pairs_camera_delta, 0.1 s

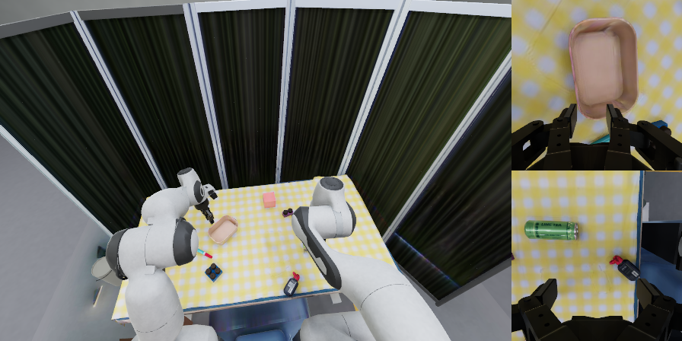R 239 266 881, 3 70 72, 8 71 -69, 85. L -249 263 1151, 22 79 57, 63 33 -70, 34. Camera 1138, -3 -70 -72

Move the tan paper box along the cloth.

L: position x=+5 y=-3 z=+26 rotation rx=-2.8 ry=-1.4 rz=-3.4 grip=-1
